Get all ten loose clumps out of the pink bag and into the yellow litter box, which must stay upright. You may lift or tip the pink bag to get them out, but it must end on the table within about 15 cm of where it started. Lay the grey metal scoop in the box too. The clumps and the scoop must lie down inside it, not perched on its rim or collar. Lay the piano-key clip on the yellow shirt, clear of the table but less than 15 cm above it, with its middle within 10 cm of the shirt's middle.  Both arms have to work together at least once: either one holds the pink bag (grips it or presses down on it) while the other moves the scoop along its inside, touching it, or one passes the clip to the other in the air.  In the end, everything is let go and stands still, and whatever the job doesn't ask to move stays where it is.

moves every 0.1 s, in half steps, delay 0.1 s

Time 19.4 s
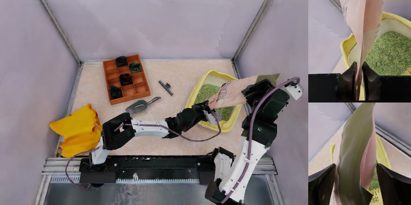C560 R601654354548534581564549441067 L560685362581503559542567438006

R450524489518466577490 L453438462527512560495
R435522495524462583490 L448434461527514568495
R394518512522454584490 L407436458520506567495
R353514524522446584490 L370438454517500566495
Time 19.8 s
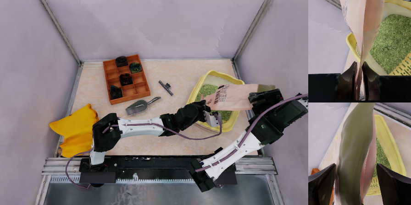C560 R601660349534545583546569444067 L553678359579521557521579443006

R315504534518438573490 L339452446510492554495
R296492530516436560490 L327464442505488545495
R300480521514440545490 L337480436502486531495
R318474511512446534490 L358496436499486523495
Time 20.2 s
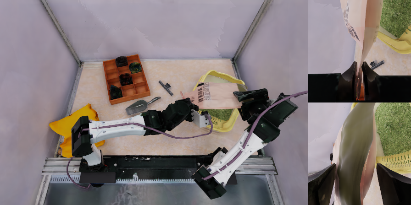C560 R579663355500548588537582456067 L527668354566534566511584446006

R340474505512454525490 L380512439498488517495
R351474504511458524490 L393524441496490514495
R352480503511460524490 L396534442494490515495
R352480503510460526490 L396538442493490513495
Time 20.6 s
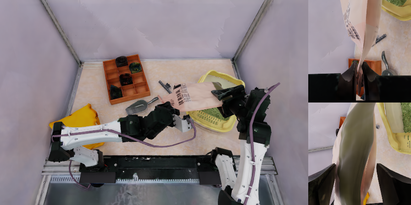C560 R558665357481549585539583461067 L507665347557537573514583447006

R341496500508462530490 L387552442492488514495
R333506500504462532490 L380566442489488513495
R324528501499462535490 L373586446487486514495
R321538500496464537490 L370596449486486515495
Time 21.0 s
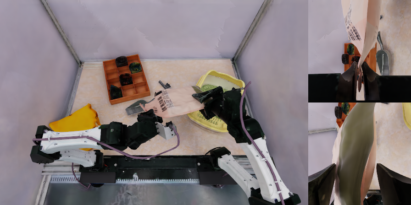C560 R537672356466552579540584462067 L488668338552541575518581444006

R324542498495468540490 L372604457487486517495
R330540495495472540490 L378606463487486517495
R351524497499478539490 L397592473491488517495
R373506498501482538490 L415576479494490515495
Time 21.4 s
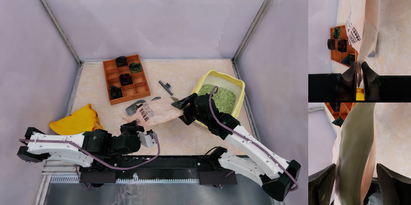C560 R515690354455560566541579455067 L470681331547550572520574436006

R408472504510488538490 L445550492501492513495
R433448508515492535490 L466534501506494515495
R453432510520494535490 L482524508511496515495
R459426512519494533490 L485520511511496515495
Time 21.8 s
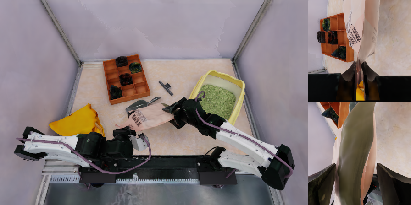C560 R509696353452562562541578453067 L465685329546553571522571433006

R459426512519494533490 L485520511511496515495
R459426512519494533490 L485520511511496515495
R459426512519494533490 L485520511511496515495
R459426512519494533490 L487520510511496515495
R459426512519494533490 L487520510511496515495
R462444510516496532490 L478534510514496520495
R463460507514496533490 L470546512514494524495
R464480506512494533490 L471560510511494524495
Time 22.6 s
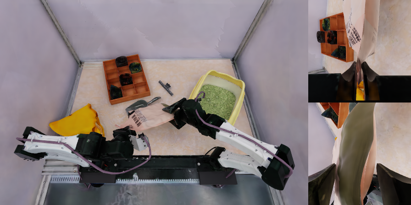C560 R509698353452562562541578453067 L465686328546553571522571433006

R464488506510494534490 L471566510511494524495
R466488505510494534490 L471564510511494524495
R466488505508492535490 L471564510510494522495
R464480506510492534490 L470556512511494524495
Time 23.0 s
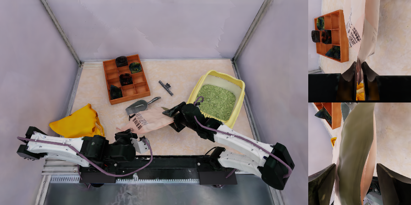C560 R509706352451563561540578452067 L466694327545555570521570432006

R465472508510492534490 L468548513510494522495
R464462509510494534490 L468540513513494523495
R464456509512494533490 L468534513513496523495
R464450509512494533490 L467530514513496523495
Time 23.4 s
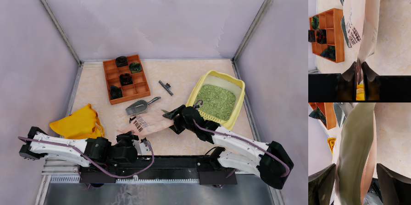C560 R510711351450563560539578451067 L466698327545556570521569431006

R465450508511494531490 L467528514512496521495
R465448508510494529490 L468528513512496521495
R465448508510494529490 L468526513512496521495
R465448508508494530490 L468526513512496521495
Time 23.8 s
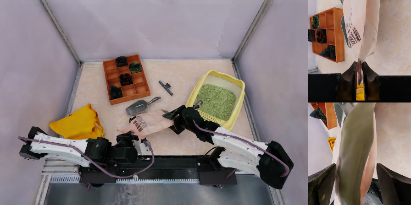C560 R509711351449562560539578452067 L466698327544556570521570431006

R465448508508494530490 L468526513512496521495
R465446508508494530490 L470526512512496521495
R467446507508494530490 L470524512512496521495
R467448507508494530490 L470524512512496521495
R467448507508494530490 L470524512512496521495
R467448507508494530490 L470524512512496521495
R467448507508494530490 L470524512512496521495
R467446507508494530490 L470522512512496521495
R467446507510496529490 L470522512512496521495
R467446507509496527490 L470520512511496519495
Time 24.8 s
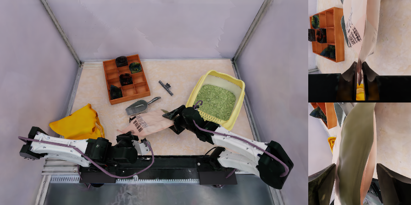C560 R509712351449562560539579452067 L465699327544556571521570432006

R467446507507496528490 L470520512511498519495
R467446507507496528490 L470520512511498519495
R485478506502500515523 L467516514513494518495
R504510502497504502523 L463514516515492519495
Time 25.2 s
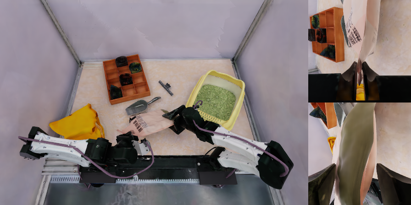C560 R509712351449562560539579452067 L465699327544555571521570432006

R530522488493508492522 L458510519519488517495
R566548474488514475500 L456506520521486516495
R591536453486516471500 L457504522521486516495
R607526437485516469500 L456502525520488519495
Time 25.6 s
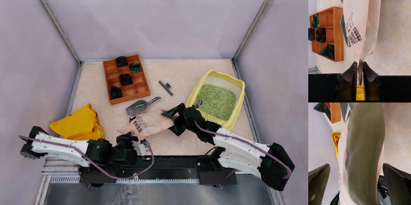C560 R509707349444558559537581455089 L465700327544554572523570433006

R616514425484518468500 L463502521525488525495
R620506423483518466500 L471502514531490531495
R619506442478516457500 L489504501545490539495
R623506465477512451500 L503500494557492548495
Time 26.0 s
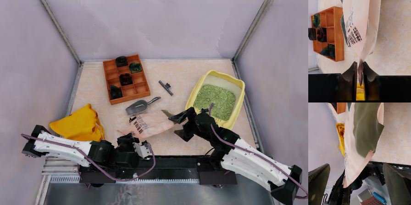C560 R519694337440554560534584458089 L467702325541553574519575436006

R615512492477506444500 L518500483565492553495
R607508502481494442500 L527500478568496551495
R590502500484482443500 L525504475567498549495
R573500495484474447500 L525504475567502549495
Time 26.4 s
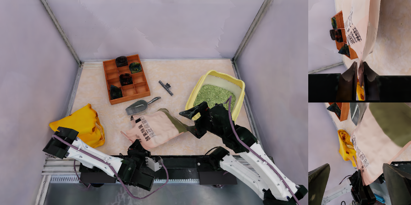C560 R531683341451560563543580458089 L476709318530541586496591458006

R559504490485474453500 L519498478559504552495
R549506486487476461500 L515492482552504556495
R538524478485482469500 L502482492540502555495
R532540475483490473500 L495478496530500557495
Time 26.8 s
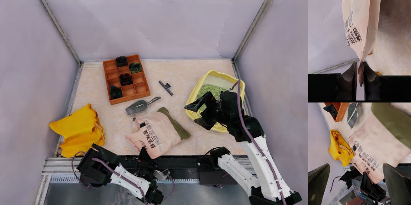C560 R536675344451563560557576468089 L481717312524528593477595477006

R529552474478498478500 L485472502523500553540
R527552478478504481500 L479470507518500556540
R529550482478508481500 L475466512519502554540
R528548484478508482500 L473464513517502550512
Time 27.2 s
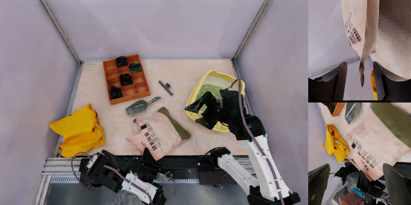C560 R536675343450564558560575471089 L483718311522527594473594479046

R529548486478510482500 L464458497516508544507
R529548486478510482500 L457450481514516540500
R529546486478510482500 L442438455512530533500
R529546486478510482500 L427424440510538529500
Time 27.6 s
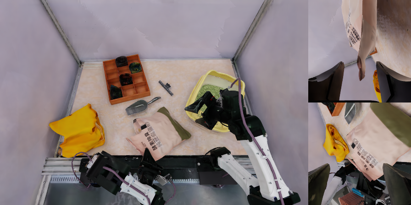C560 R536675343450564558560574471089 L482717306529528592470593480052

R529546486478510482500 L434400443503532517500
R529546486478510482500 L449384455497520511500
R530546488478510482500 L466386480495504507500
R530546488478510482500 L478390494495496507500
